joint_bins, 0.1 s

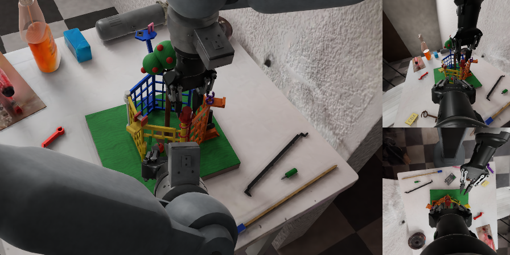R joints 45 75 -87 85 13 30 -70, 482 -29 240, 0 -1 -100, -2 100 -1, 31. L joints 143 64 -75 -133 -116 -28 -73, 444 38 209, 80 -15 -59, -25 -97 -8, 17. Camera 66 184 845, 51 -28 -81, -38 -92 8

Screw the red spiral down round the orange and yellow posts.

128 128 128 128 128 128 128 74 128 128 128 128 128 128 128 43
